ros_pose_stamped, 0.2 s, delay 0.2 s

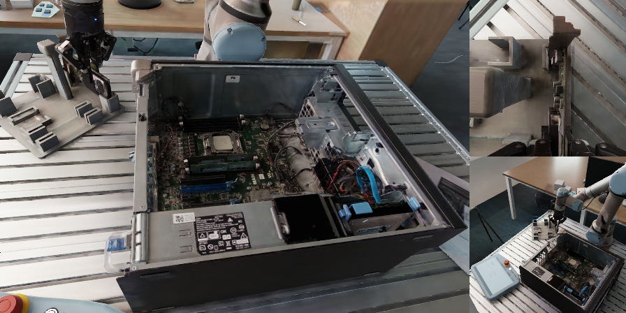R 134 -337 73, 2 -11 -99, -68 72 -9, 16. Camera 766 -171 493, -63 22 -75, 19 97 13
pose: {position: {x: 0.1338, y: -0.3373, z: 0.0730}, orientation: {x: 0.368, y: -0.928, z: 0.053, w: 0.010}}
gripper: {position: 0.0157}

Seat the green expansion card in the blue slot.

pose: {position: {x: 0.1330, y: -0.3323, z: 0.1216}, orientation: {x: 0.368, y: -0.928, z: 0.053, w: 0.010}}
gripper: {position: 0.0000}
